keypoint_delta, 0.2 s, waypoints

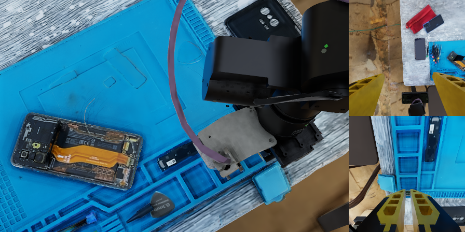R 110 624 178, -11 99 -8, -51 1 86, 9. L -467 360 -16, -22 89 41, 88 0 48, 94. Camera 667, 0 95 32, 100 0 0

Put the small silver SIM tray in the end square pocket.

R498510498493500506499499497 L500500500504500502496500498
